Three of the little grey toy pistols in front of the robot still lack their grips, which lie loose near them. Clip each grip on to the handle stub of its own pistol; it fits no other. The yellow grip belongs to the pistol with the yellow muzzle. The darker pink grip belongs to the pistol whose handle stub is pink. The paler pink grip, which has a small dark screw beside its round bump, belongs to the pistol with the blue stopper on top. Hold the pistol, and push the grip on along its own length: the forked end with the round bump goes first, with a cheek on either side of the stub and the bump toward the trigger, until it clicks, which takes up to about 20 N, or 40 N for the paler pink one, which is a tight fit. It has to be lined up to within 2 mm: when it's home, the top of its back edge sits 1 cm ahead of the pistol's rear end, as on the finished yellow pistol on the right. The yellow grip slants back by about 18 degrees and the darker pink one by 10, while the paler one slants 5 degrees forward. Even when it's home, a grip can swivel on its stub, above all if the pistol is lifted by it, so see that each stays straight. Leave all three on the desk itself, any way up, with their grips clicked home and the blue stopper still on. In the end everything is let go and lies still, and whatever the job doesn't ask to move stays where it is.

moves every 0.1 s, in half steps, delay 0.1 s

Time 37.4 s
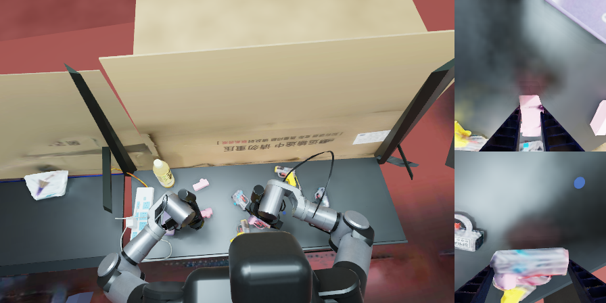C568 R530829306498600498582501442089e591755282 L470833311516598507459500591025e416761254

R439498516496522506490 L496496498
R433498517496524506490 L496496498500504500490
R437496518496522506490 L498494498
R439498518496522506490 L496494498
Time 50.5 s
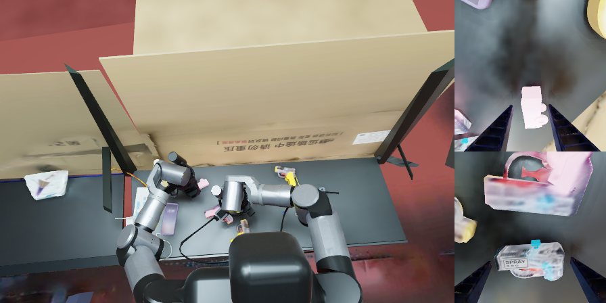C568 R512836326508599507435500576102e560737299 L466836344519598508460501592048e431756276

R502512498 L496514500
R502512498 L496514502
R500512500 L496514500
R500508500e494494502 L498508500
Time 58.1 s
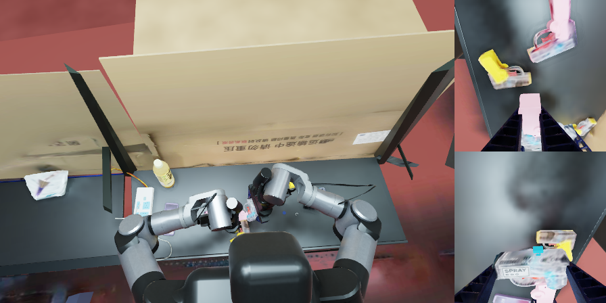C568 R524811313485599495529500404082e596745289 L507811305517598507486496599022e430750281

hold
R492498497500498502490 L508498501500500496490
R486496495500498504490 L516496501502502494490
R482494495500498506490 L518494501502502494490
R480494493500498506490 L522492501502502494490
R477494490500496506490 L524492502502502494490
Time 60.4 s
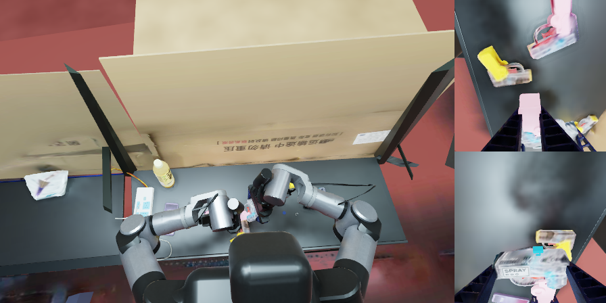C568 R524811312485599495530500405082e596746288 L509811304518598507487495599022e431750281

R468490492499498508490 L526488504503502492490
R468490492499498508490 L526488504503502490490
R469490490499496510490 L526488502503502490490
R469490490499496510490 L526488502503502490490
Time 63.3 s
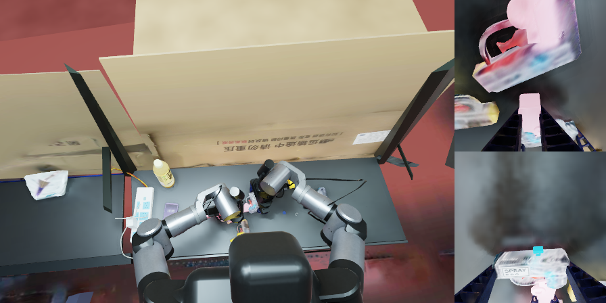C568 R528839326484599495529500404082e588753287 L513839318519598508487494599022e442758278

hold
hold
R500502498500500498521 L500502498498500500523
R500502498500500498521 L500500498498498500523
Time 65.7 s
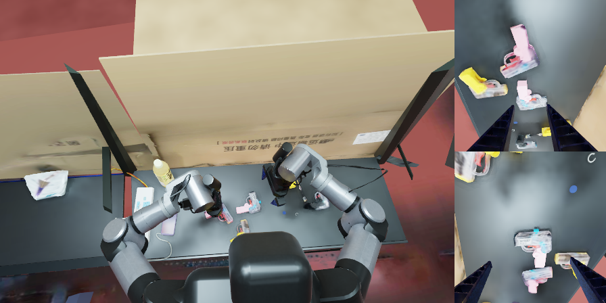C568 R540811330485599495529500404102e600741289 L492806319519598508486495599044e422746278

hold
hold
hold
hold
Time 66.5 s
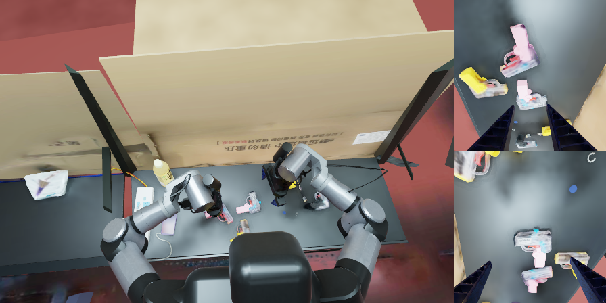C568 R540811330485599495529500404102e600741289 L492806319519598508486495599044e422746278

done
